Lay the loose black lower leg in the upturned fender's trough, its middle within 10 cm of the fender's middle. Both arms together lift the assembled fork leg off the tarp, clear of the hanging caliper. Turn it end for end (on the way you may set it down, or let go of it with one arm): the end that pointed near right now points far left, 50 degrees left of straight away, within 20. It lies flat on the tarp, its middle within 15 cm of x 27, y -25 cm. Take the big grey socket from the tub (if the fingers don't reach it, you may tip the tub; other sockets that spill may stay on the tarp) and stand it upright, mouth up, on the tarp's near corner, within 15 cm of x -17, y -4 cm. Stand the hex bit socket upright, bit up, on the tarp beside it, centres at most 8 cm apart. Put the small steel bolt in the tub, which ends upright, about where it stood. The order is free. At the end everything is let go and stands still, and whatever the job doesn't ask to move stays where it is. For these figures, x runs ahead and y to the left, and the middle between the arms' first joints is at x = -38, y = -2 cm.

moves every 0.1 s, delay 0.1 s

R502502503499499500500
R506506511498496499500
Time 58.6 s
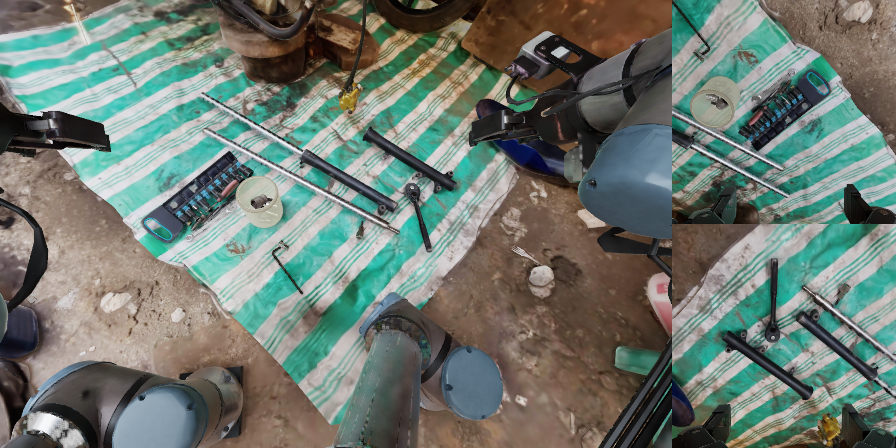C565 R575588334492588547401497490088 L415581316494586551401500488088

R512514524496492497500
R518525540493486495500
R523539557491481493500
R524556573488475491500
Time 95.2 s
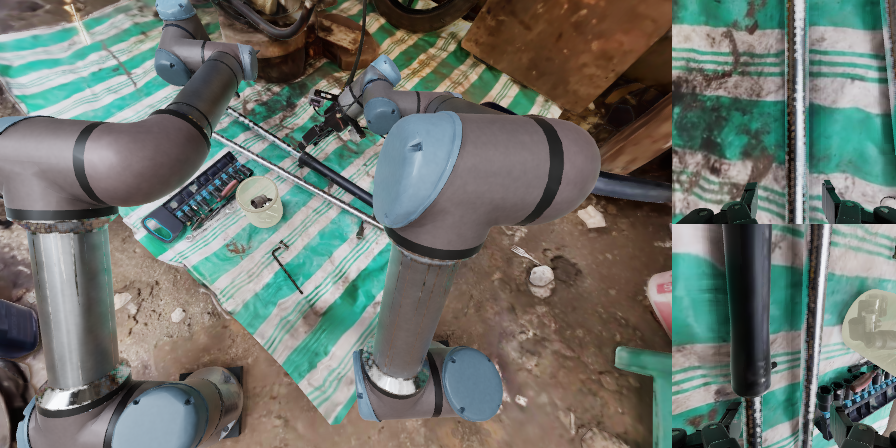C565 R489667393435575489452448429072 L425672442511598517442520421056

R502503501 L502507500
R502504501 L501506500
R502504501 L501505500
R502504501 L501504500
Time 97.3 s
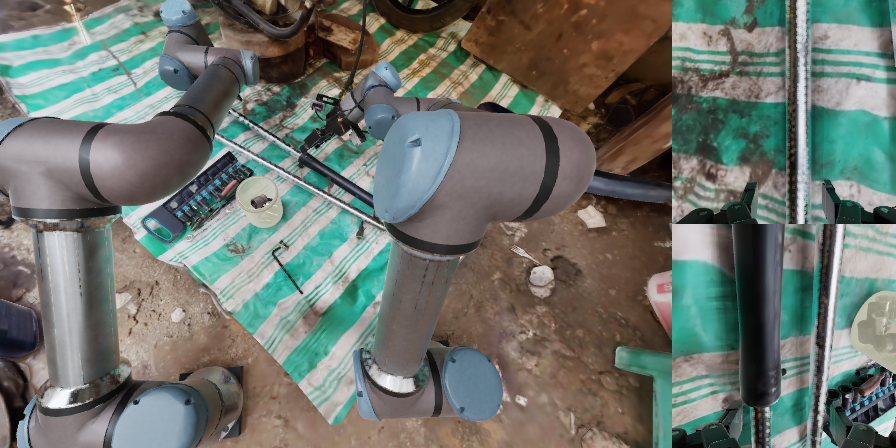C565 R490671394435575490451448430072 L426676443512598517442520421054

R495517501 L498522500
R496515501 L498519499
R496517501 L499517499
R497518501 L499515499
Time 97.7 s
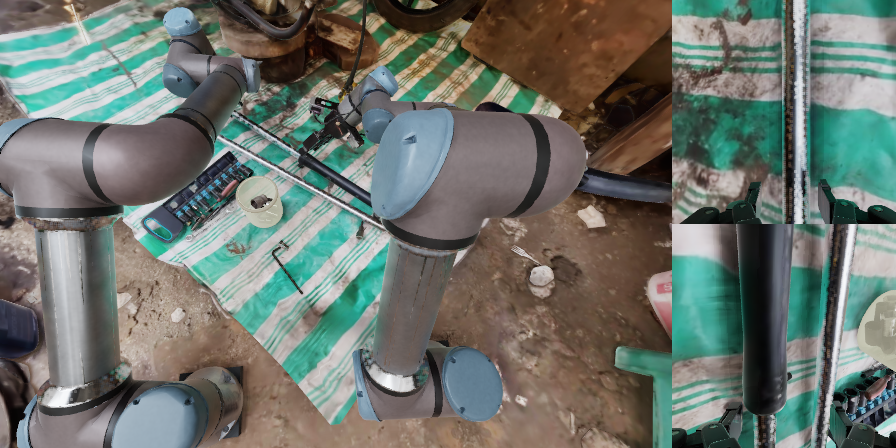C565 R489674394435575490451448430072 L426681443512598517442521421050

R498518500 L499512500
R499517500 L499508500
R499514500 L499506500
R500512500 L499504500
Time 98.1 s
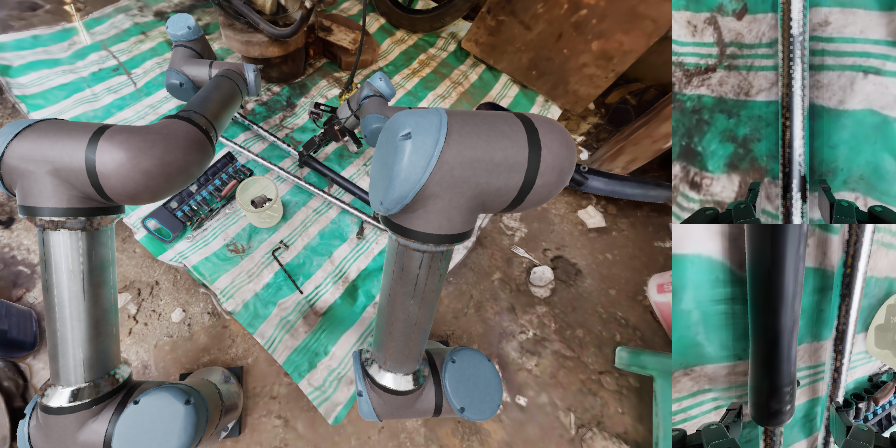C565 R488678394435575490451448430072 L426683443512598517442521421050

R500508500 L499503500500500500460
R500505500 L499502500500500500460
R500503499 L499502500500500500460
R500502499
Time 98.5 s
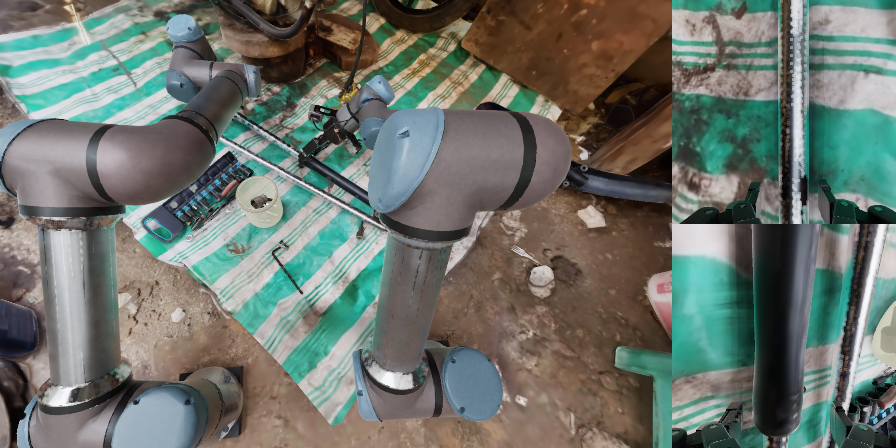C565 R488680394435575490451448430072 L425684443512598517442521421044

L499501500500500500462
L499500500500500500474
L500500500500500500474
L499500500500500500474
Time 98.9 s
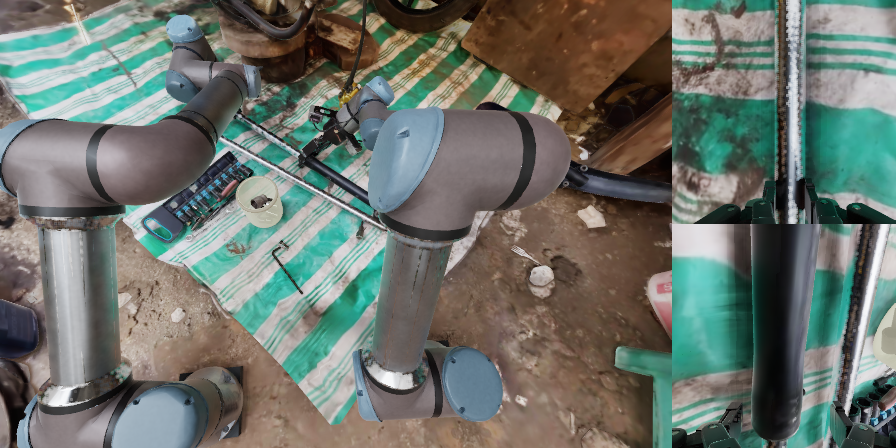C565 R488681394435575490451448430072 L425684443512598517442521421026

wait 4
L500497500
L500493500500500501490
L500487499501500502490
L500482499502500503490
L500481500502500503490
L501477501503500503490
L502476502503500503490
L502480502502500502490
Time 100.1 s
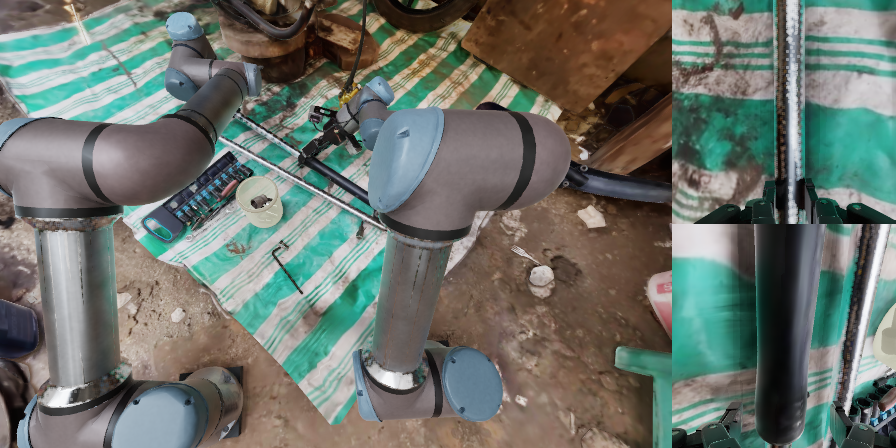C565 R488681394435575490451448430072 L425682442509598518441520421026

L502484502
R500500501500499500460 L502487502
R500500501500499500460 L502490502
R500500501500499500460 L502490502
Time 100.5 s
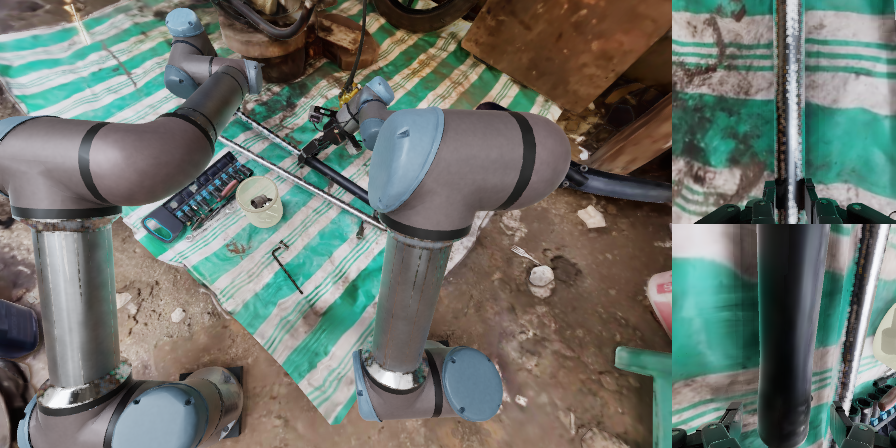C565 R488681394435575490451448430072 L425680442508598518441519422026

L502491503
R500501500500500500460 L502493502
R499501499500500500460 L501496502
R499501499500500500460 L501497502
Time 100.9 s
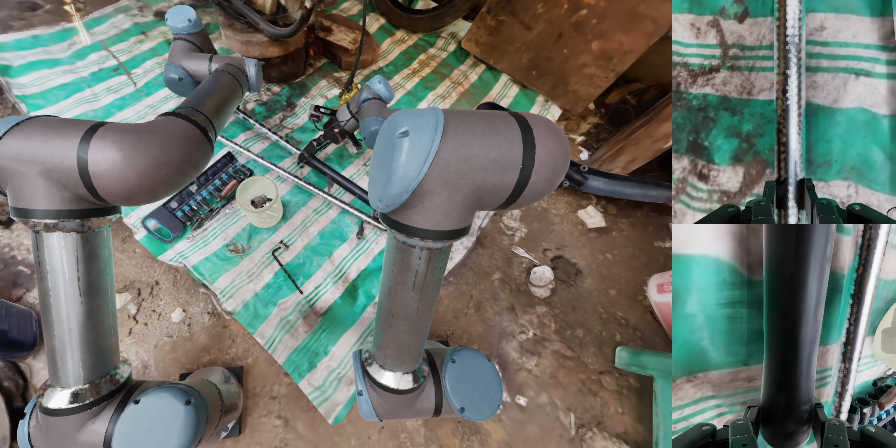C565 R488681394435575490452448429044 L425678442508598519441520422026

R500502499500500500460 L501498501
R500500500 L500500500
L500500500
R502496499 L499500500
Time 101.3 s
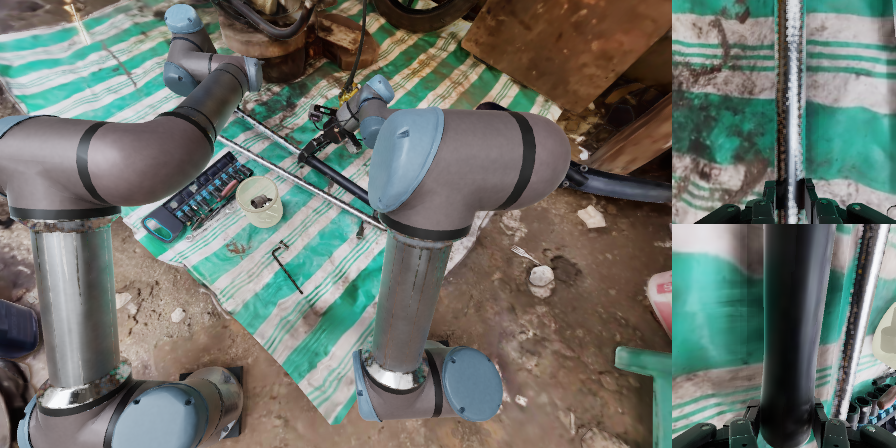C565 R488680395435575490452449429044 L425678442508598519441520422026

R504492497 L498501501
R506488496 L498501500
R506488496 L498502500
R504489498 L497504499
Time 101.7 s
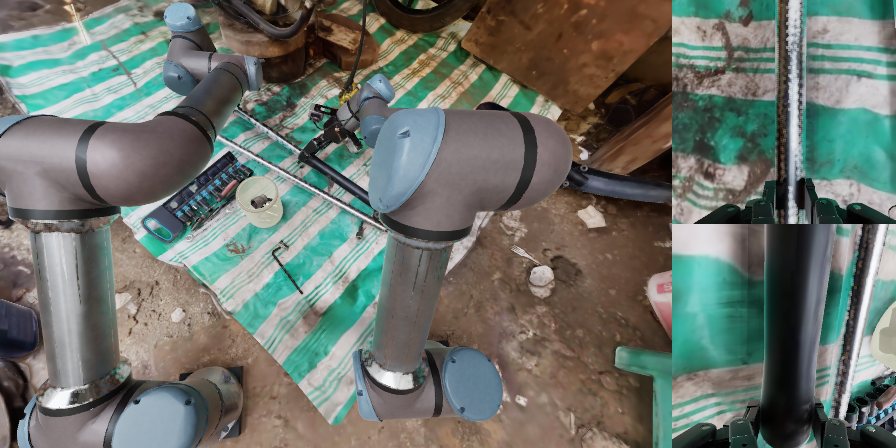C565 R489680394435575489452448429044 L426676442508598520441521422026

R500490504 L498505495
R497490508 L501505491
R496491509 L502506490
R495492509 L502507490
